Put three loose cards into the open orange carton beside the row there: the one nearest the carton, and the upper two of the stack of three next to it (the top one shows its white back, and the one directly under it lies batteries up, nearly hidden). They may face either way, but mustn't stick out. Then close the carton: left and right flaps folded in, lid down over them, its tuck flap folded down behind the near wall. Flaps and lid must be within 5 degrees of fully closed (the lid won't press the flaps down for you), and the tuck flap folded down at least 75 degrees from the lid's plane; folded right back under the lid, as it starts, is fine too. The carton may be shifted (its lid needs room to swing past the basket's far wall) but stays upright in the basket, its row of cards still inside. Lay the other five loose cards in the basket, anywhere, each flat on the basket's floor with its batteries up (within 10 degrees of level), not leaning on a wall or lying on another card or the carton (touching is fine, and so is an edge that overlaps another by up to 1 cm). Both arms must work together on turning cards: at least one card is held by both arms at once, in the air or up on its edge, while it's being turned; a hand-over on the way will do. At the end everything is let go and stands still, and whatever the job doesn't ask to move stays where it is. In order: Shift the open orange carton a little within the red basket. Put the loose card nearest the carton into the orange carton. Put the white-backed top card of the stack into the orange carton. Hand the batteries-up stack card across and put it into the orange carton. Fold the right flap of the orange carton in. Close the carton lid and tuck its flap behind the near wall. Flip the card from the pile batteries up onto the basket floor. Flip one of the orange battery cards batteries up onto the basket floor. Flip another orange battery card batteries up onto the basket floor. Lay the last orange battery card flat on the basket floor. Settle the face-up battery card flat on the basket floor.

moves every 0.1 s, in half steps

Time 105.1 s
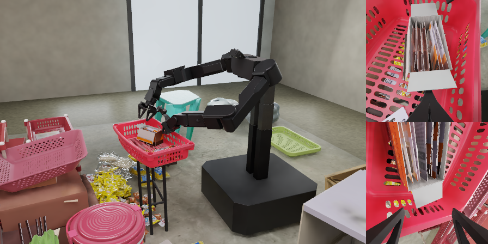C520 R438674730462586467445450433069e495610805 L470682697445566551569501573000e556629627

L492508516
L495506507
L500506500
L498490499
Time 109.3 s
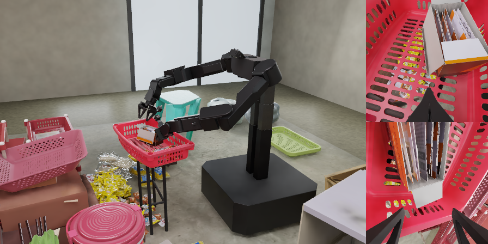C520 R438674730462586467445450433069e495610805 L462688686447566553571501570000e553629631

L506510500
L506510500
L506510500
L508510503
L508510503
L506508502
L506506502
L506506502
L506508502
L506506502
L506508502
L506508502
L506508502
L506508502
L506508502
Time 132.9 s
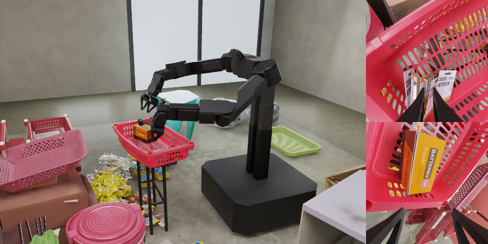C520 R441662734459585466459450424069e496602812 L463674648476595522495476597012e553624628

L506504443500484489500
L507502451501486492500e496472492
L504500465500490494500e496472492
L504510465493496495500
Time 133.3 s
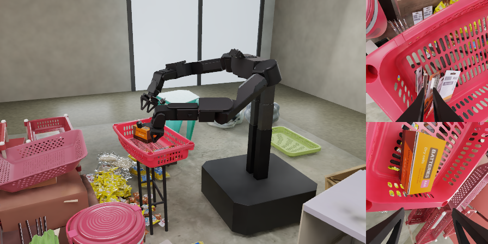C520 R441662734459585466459450424069e496602812 L463674642478595522487475596012e552620627

L503520475497494497500
L504524482498494495500
L504526489498496495500
L502520494
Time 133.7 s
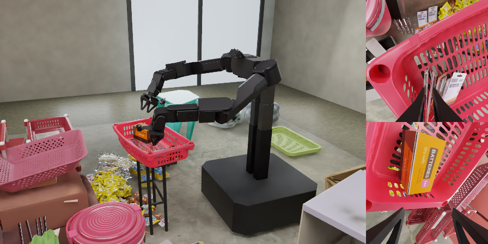C520 R441662734459585466459450424069e496602812 L463676638479596521483476595012e551619627

L501520504e491492507
L498522510e488492509
L501514503
L498504499
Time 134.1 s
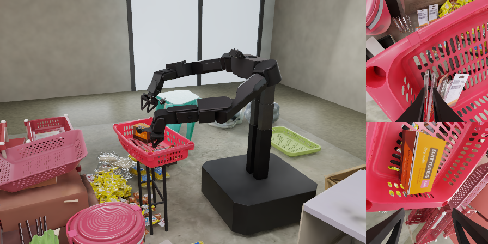C520 R441662734459585466459450424069e496602812 L463679639480596521483476596012e551619628

hold
hold
L499502502
L499502504
L499502504
L499502504
L499502504
L499502504
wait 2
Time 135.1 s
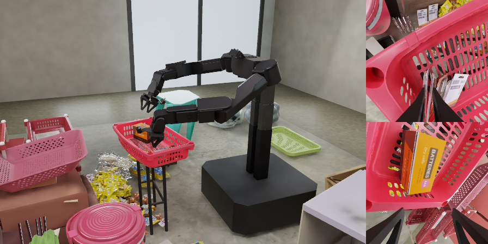C520 R441662734459585466459450424069e496602812 L463679639480596521483476596012e550619628

hold
hold
L499506497
L498514499500502500500
L498518499
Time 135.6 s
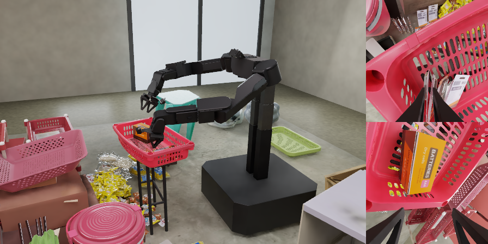C520 R441662734459585466459450424069e496602812 L463680639480596521484476596012e550619629

L501520498500502500500
L499526502
L501534503
L504534506
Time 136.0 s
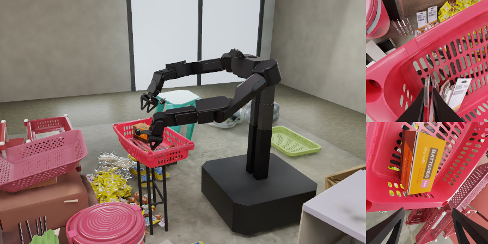C520 R441662734459585466459450424069e496602812 L461682639478595521486476596012e548619631

L504528506
L506528502
L506532502
L508528503
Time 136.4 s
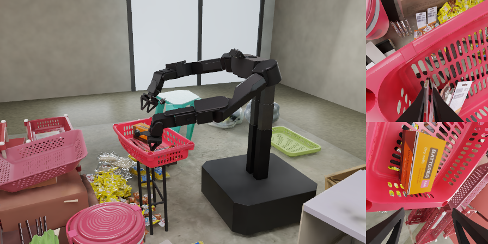C520 R441662734459585466459450424069e496602812 L460684640478595521486475596012e547619633

L509528503
L508530501e494504511
L510532502e494504511
L509524505
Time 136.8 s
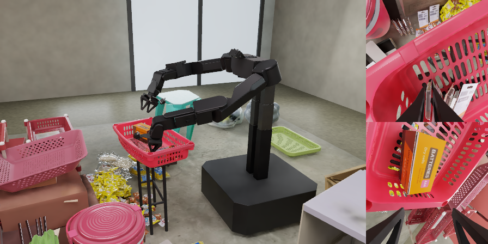C520 R441662734459585466459450424069e496602812 L460688640479596519486477596012e546619634

L506514506
L506512506
L506510506
L506510506
L506510506
L506510506
L506510506
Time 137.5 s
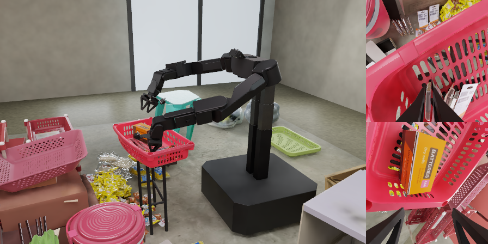C520 R441662734459585466459450424069e496602812 L460688640479596520485477596012e546619634

L505508504
L503508503
L504508501
L503508503
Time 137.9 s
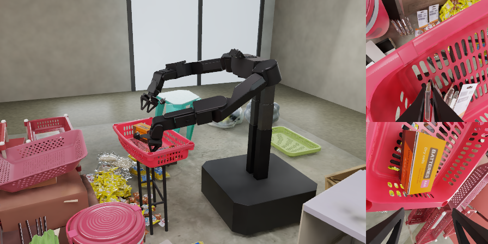C520 R441662734459585466459450424069e496602812 L460688640479596520486477596012e546619634

L503508503
L503508503
L503508503
L504508501
L505506504
L504506501
L504506501
L504506501
L504506501
L504506501
L504506501
L504506501
L509510505
L515512505
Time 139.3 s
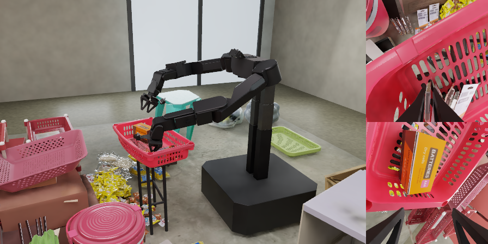C520 R441662734459585466459450424069e496602812 L461689641479596520485476596012e546620634

L512508502
L507502492
L505498485500498500489
L505496485500498500489
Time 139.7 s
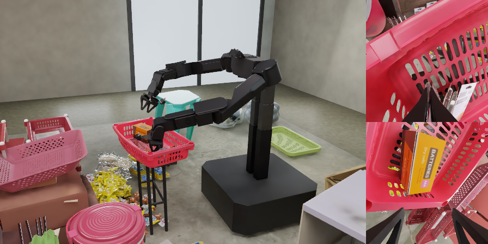C520 R441662734459585466459450424069e496602812 L461690643480595522486475596003e546621634

L504496484
L504498482
L499492485
L494484487
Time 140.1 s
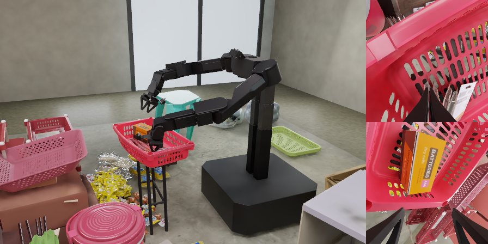C520 R441662734459585466459450424069e496602812 L461690644480595522486475596002e546621634

L487462478
L484448469
L473430463
L467420467
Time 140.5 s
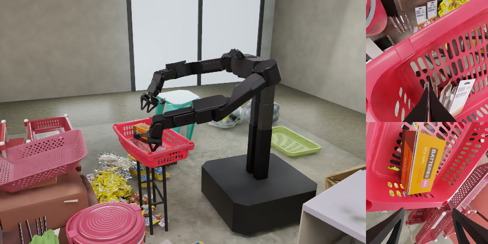C520 R441662734459585466459450424069e496602812 L460685640482596522486476596002e545617634

L470424466
L474428467
L478428484497506508499
L481422495496512511499
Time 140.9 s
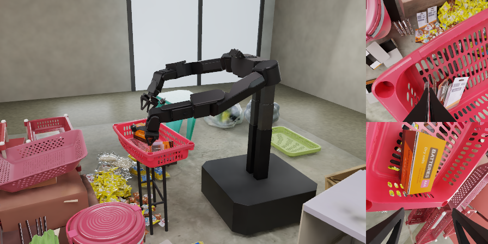C520 R441662734459585466459450424069e496602812 L457675637481596522489476596002e543611634

L489418513496522518499
L496410518494528523499
L496420524489532524499
L490432533486534522499
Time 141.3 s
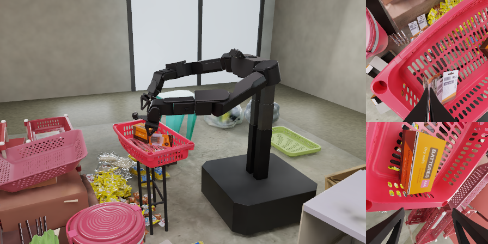C520 R441662734459585466459450424069e496602812 L457664644475594524511478597002e547609629

L480450544481532523499
L474466542475530523499
L474480542472528520499
L470482549472528520499
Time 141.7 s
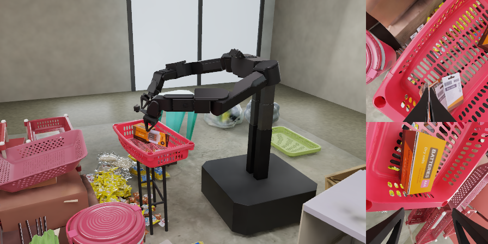C520 R441662734459585466459450424069e496602812 L453662652467593517531494595002e546608630

L465480562474532520499
L466478560474530520499
L466480554472528520499
L466480552472530520499
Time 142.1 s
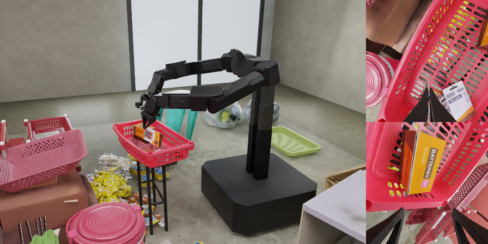C520 R441662734459585466459450424069e496602812 L448663665459591510550514586002e541607636

L471486545474528520499
L474494535473526522499
L482510519473526522499
L489522513475528523499
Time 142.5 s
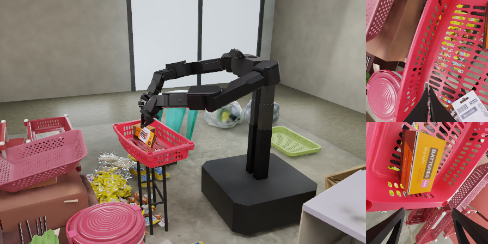C520 R441662734459585466459450424069e496602812 L443665671446584504561535571002e539607640

L495534509475528521499
L501542504475526521499
L506554500476524519499
L509556499476524519499
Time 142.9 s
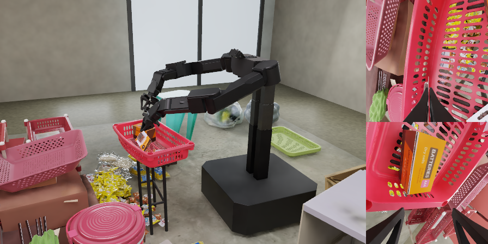C520 R441662734459585466459450424069e496602812 L442673676434575504565555552002e539610641

L504550489480518514499
L504544482487510508499
L499534478487506508499
L499518480490502505499
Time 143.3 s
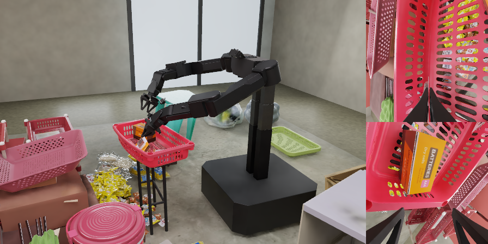C520 R441662734459585466459450424069e496602812 L442681676430571504566562542002e539614642

L499514485493500502499
L496512488
L496516488494500504499e503518503
L498518493495502502499e503520503
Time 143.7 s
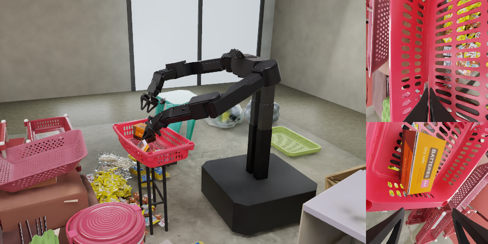C520 R441662734459585466459450424069e496602812 L443685674430571503566563541002e539615642

L498516499
L491500497
L491498495
L494502494
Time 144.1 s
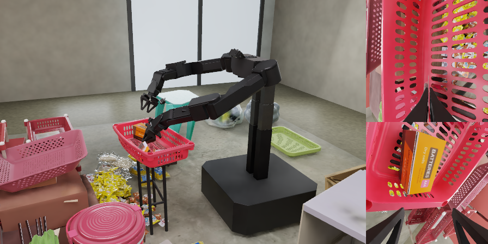C520 R441662734459585466459450424069e496602812 L443687675430571504566563541002e539617643

L496504494
L496502494
L498502495
L498502495
L498502495
L498502495
L498502495
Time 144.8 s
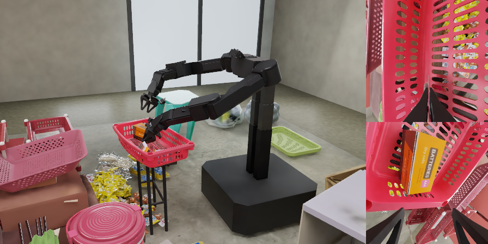C520 R441662734459585466459450424069e496602812 L442687675429571504566563541002e539617644

L498502495
L499500496
hold
hold
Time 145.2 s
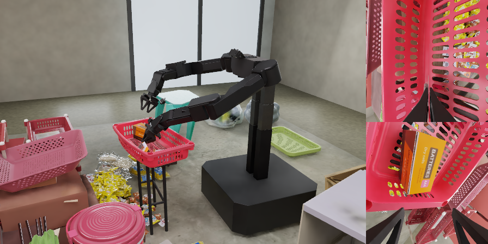C520 R441662734459585466459450424069e496602811 L442688674429571503566564540002e539618644

hold
R519492477502506488495 L499506497497498501499
R536486453504512478495 L496512499494496498499
R533474425499508480500 L497516501495494496499
R536476411495506479500 L497516501495496496499
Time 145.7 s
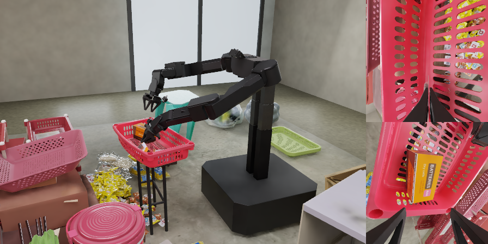C520 R448659728470591471447459426064e495603806 L441688674429571499564565540002e538618646

R535480426498510476500 L500518500497498497499
R529484438500512477500 L501518498497496497499
R533488433498512476500e486480438 L503516499
R537488433499514474500e487462436 L504516499
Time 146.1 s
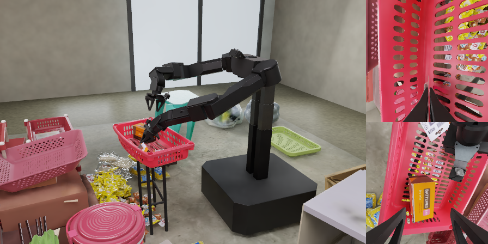C520 R457655716485594471434468432064e492603796 L440689674430571497564565541002e537619648

R511490464508508490500 L505514498
R504496472504504495500 L505514498
R510504478503504491500 L505514498
R509502480502502494500 L515524501497500497514
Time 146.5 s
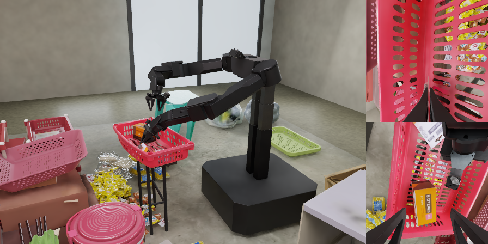C520 R458654712489596474430474434064e491599791 L440690675430571497564565541003e537620648

R503498480 L521532506497500497509
R505500487e498478487 L526540511499500497510
R507502488e498476489 L519532511
R502496494 L511524506497502501507
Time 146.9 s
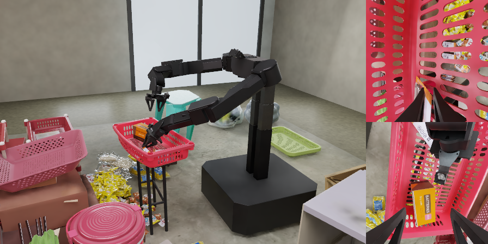C520 R458654711489596475429474434064e491596789 L444697676431572496564564542014e538624649

R505498491 L508522503497502501506
R505500493 L506516502
R505500493 L503510503
R505500493 L509494503
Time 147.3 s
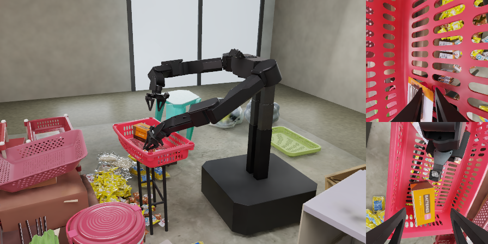C520 R458654711489596474429474434064e491595789 L445700676431572495564564542018e539625649

R505500493e499482491 L518480502
R505500491e499480491 L527474508
R501498496 L528470493
R505498493 L530472477507490492500
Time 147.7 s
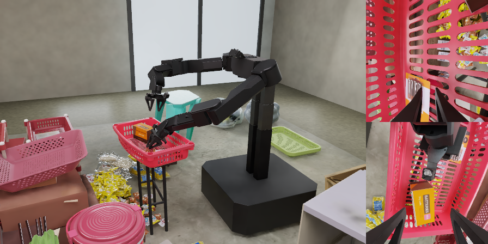C520 R458654711489596474429474434064e491593788 L451698677432573494565564541018e541625644

R506502496 L530470470517482483500
R506502496 L526464469522476480500
R506502494 L524462464519474481500
R506500494 L523462466519474481500
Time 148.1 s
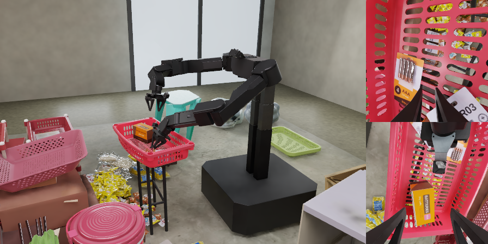C520 R458654711489596474429474434064e491593788 L458696673447584493566546559018e545624638

R506502494e500486494 L523460466519474481500e523496466
R506502494e500486494 L523458466519474481500e525496466
R505496498 L522460468523474483500
R506496494 L529472466519476481500
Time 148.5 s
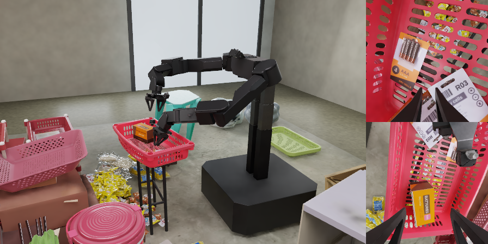C520 R458654711489596475429474434064e491591788 L463690667461592496559529575018e548624633

R506500494 L530474464520474480500
R506500494 L529472466520474480500
R506500496 L531472467518474481500
R506500496 L531472468519474481500
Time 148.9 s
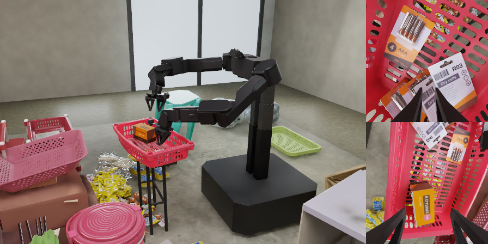C520 R458654711489596474429474434064e491591788 L470686662476597502547510588018e551623629

R506500496 L532472469520474480500
R504500495 L531474467520474480500
R504500495e500488494 L531476467519474481500
R504500495e500486494 L532476465520472480500
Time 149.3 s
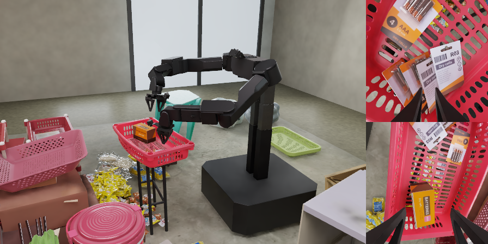C520 R458654710489596474429474434064e491591788 L476682657491599511530492595018e554623626

R503496497 L531478468518476481500e514468473
R504496495 L519482477512484490500e506460477
R504500495 L516486467503488491500
R503500497 L511476474510484491500
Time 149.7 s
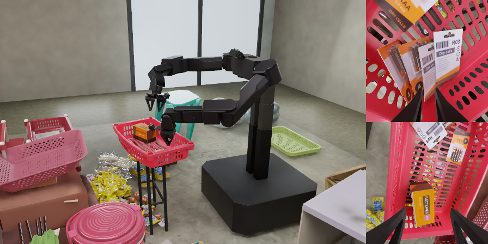C520 R458654710489596474430474434064e491590788 L482683655500598519517481597018e556620623

R503500497 L505478481506488494500
R503500497 L499488485504494499500e497464490
R503500497 L498496487504494499500e495462492
R503500497 L501498473494496498500
